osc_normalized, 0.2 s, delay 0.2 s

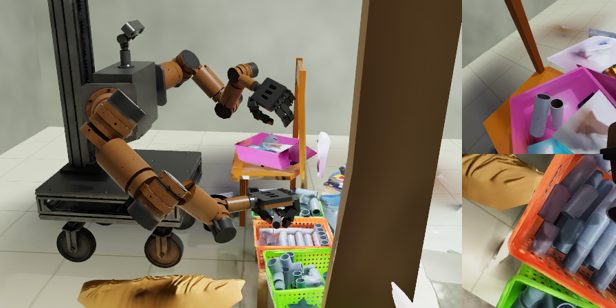R 583 -300 139, 6 10 -99, -99 11 -5, 28, tips -99 -75 148, -98 -117 147, -65 -120 141, -37 -90 42, -19 -109 35. L 570 149 412, 22 46 -86, 97 -20 15, 57, tips -96 73 150, -108 132 156, -83 148 151, -36 90 43, -18 109 35. Camera 568 -1835 973, -10 93 -34, 99 11 0

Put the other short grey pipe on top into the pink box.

[0.000, 0.000, 0.000, 0.000, 0.000, 0.000, 0.65, 0.000, 0.000, 0.000, 0.000, 0.000, 0.000, 0.000, 0.000, 0.000, 0.000, 0.000, 0.000, 0.000, 0.000, 0.000, -0.172, -0.250, 0.156, -0.128, -0.086, -0.270, 0.25, 0.000, 0.000, 0.000, 0.000, 0.000, 0.000, 0.000, 0.000, 0.000, 0.000, 0.000, 0.000, 0.000, 0.000, 0.000]
